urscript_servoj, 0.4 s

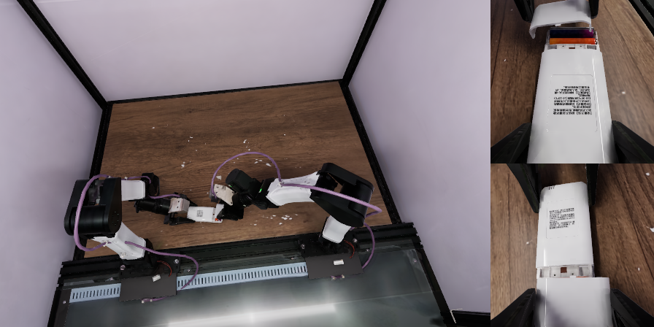R joints 58 95 41 3 -21 -11, 155 51 42, 1 69 -72, 97 -19 -16, 53. L joints -3 96 30 -35 56 104, 162 160 14, -14 -82 -56, -98 17 0, 53. Camera -145 -25 921, 48 -3 -88, -11 -99 -2
servoj([1.0056, 1.6632, 0.7207, 0.0569, -0.3695, -0.1848]) # right
rq_move(116) # right
servoj([-0.0474, 1.6830, 0.5192, -0.6117, 0.9841, 1.8143]) # left
rq_move(114) # left

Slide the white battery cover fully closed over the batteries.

servoj([0.9962, 1.6722, 0.6842, 0.0939, -0.3947, -0.1885]) # right
rq_move(150) # right
servoj([-0.0491, 1.6838, 0.5187, -0.5950, 0.9616, 1.7989]) # left
rq_move(224) # left
